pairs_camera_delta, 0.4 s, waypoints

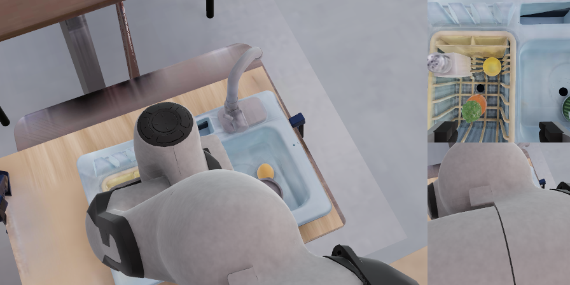R -66 96 1009, -2 43 90, 93 -33 18, 70. Camera 1107, 0 -43 -90

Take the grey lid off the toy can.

position x=+157 y=-18 z=+52 rotation rx=-0.2 ry=+1.2 rz=-0.9 grip=-1
